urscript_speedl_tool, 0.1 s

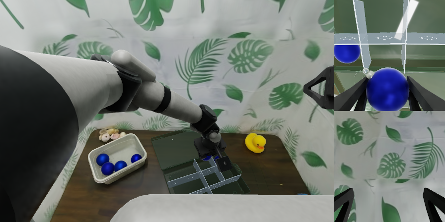R 320 192 254, 2 61 79, -100 0 3, 89. L 158 589 341, 1 100 1, -95 1 -32, 47. Base. Camera 708, 0 71 71, 100 0 0

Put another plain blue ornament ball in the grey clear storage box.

speedl(in_tool([0.000, 0.000, 0.000, 0.00, 0.00, 0.00]), a=5) # right
rq_move(2) # right
speedl(in_tool([0.002, -0.016, 0.004, 0.00, 0.00, 0.00]), a=5) # left
rq_move(136) # left
set_base([0.000, 0.000, 0.00])
